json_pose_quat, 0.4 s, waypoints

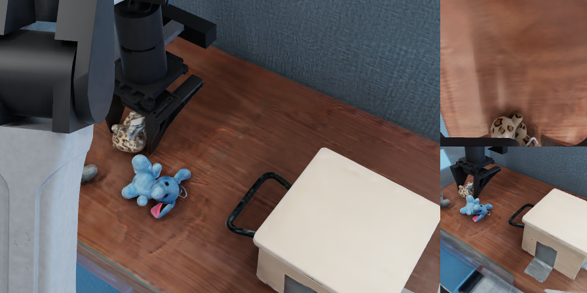R 349 181 16, -2 -1 -100, -6 -100 1, 67. Camera 0 -178 600, 53 33 -78, 52 -85 0
{"arm": {"position": [0.349, 0.181, 0.016], "rotation": [0.007, 1.000, -0.028, -0.010], "gripper": 0.067}}

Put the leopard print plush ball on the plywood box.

{"arm": {"position": [0.351, 0.182, 0.019], "rotation": [0.005, 1.000, -0.028, -0.007], "gripper": 0.043}}
